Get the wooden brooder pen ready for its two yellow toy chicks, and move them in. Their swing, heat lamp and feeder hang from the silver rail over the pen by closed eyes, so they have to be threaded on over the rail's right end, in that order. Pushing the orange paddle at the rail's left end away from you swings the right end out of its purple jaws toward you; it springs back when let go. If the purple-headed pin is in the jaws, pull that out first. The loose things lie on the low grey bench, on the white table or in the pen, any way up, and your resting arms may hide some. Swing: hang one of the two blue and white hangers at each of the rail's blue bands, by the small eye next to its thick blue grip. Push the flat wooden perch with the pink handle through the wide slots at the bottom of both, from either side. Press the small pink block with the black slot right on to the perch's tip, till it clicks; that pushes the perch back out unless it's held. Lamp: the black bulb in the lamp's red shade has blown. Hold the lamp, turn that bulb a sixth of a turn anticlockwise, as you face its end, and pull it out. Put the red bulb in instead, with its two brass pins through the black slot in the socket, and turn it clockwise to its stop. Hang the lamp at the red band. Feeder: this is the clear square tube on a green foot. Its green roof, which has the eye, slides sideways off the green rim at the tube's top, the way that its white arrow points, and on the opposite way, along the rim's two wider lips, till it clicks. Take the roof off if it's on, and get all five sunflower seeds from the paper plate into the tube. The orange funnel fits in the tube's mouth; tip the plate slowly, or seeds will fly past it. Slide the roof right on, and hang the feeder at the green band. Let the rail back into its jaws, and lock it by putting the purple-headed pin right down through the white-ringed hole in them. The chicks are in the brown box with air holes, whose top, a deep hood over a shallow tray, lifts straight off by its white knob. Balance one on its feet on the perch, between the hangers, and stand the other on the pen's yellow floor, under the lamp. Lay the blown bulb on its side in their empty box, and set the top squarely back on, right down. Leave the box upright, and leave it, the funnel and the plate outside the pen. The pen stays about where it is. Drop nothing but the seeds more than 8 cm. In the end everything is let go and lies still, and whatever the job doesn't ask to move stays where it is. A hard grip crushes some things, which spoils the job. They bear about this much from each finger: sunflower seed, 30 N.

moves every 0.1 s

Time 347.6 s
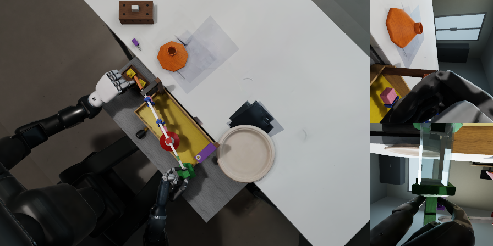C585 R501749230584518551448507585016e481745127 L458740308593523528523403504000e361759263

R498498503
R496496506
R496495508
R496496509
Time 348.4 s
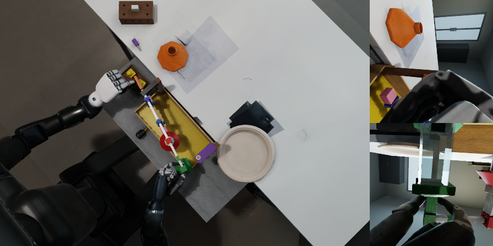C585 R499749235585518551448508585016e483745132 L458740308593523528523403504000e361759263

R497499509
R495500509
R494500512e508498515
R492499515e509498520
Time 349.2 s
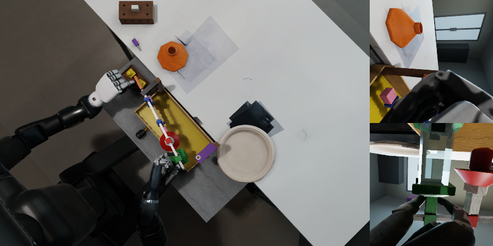C585 R495748243585517550448507585016e484746141 L458740308593523528523403504000e361759263

Re505497503
R501499501
hold
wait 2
R501500500500500500514
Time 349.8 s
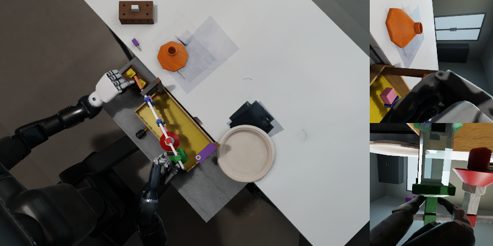C585 R495748243584517551448507585016e485746142 L458740308593523528523403504000e361759263

R501500499500500500506
hold
hold
hold
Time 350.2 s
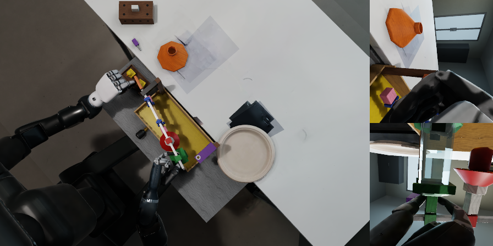C585 R495748243585517551448508585017e485746142 L458740308593523528523403504000e361759263

hold
R499500500500500500518
R499500500500500500518
R500500500500500500510
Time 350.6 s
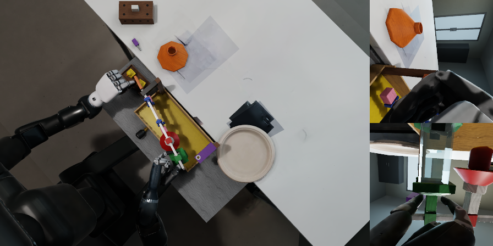C585 R495748243584517551448507585029e485746142 L458740308593523528523403504000e361759263

hold
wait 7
R493499497
R486497493
R480496490
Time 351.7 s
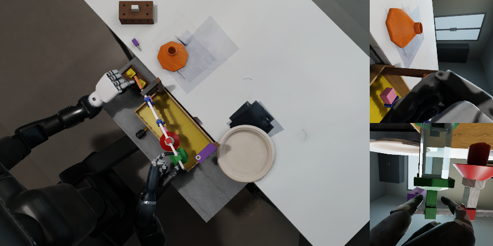C585 R492746242585516550448507585030e485746142 L458740308593523528523403504000e361759263

R478497489e500499498
R483499491e504497500
R490496495
R498495497 L498500499
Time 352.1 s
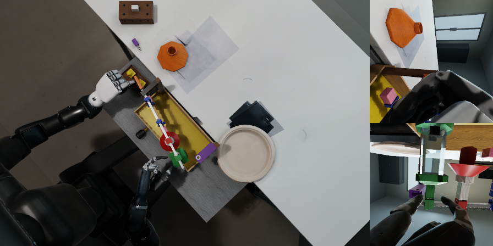C585 R486746239584518551448507585030e485746141 L458740308593523528523403504000e361759262

R498498499 L495500498501500501500
Re510493504 L495501497
Re512491505 L495501497
R503496501 L496502498
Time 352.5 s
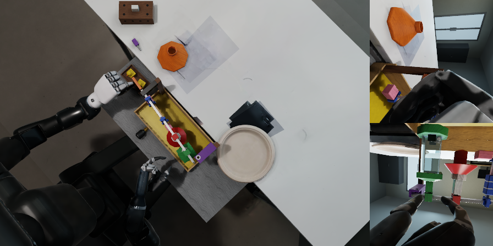C585 R485746238585517551448507585030e487745142 L457740307593523528523403504000e359759262

R503497500 L497501499
L497501498
R499502500 L497501498
Re508494504 L493501495
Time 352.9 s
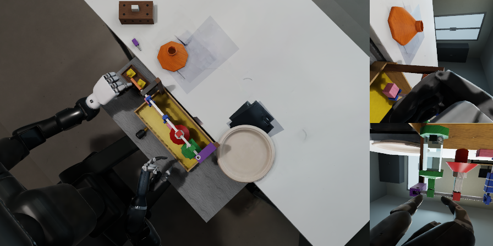C585 R485746238584517551448507585030e487744142 L456740306593523528523403504000e358759260

Re508493504 L489501491
R502498500 L486502488
L485503488
L490503493
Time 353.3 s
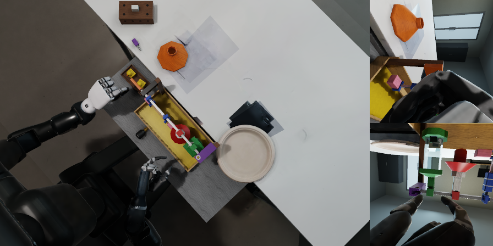C585 R485745238584517551447507585030e489743143 L452740302593522528522403504000e354759257

L495503498
L498502500
hold
hold
